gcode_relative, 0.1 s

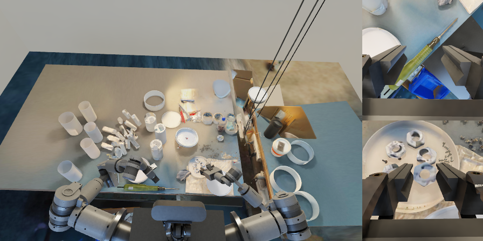R 422 -180 46, 53 23 -81, 41 -91 1, 32. L 296 157 214, 11 -13 -98, -72 -70 1, 49. Camera -129 6 1463, 56 -1 -83, 3 -100 2

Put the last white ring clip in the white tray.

T1 G91 G1 X-2.0 Y0.9 Z-1.5 A0.0 B0.0 C0.0 S0.0
T2 G91 G1 X0.0 Y0.0 Z0.0 A0.0 B0.0 C0.0 S51.5
